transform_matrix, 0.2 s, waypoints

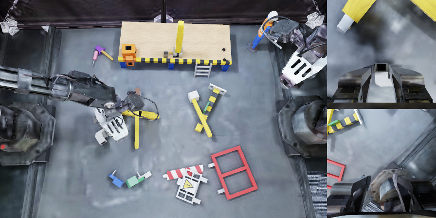R 87 -325 212, 0 0 -100, 63 -78 0, 39. L 1 200 25, -15 21 -97, -84 -54 1, 21. Camera -177 20 787, 31 -1 -95, -3 -100 0
right matrix: 0.776 0.631 0.003 0.087 0.631 -0.776 0.000 -0.325 0.002 0.002 -1.000 0.212; gripper: 0.039
left matrix: 0.523 -0.839 -0.149 0.001 -0.812 -0.543 0.214 0.200 -0.261 0.009 -0.965 0.025; gripper: 0.021

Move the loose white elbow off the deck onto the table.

right matrix: 0.771 0.636 0.001 0.087 0.636 -0.771 0.004 -0.325 0.003 -0.002 -1.000 0.211
left matrix: 0.517 -0.844 -0.144 0.002 -0.814 -0.537 0.221 0.201 -0.264 0.003 -0.965 0.017; gripper: 0.000
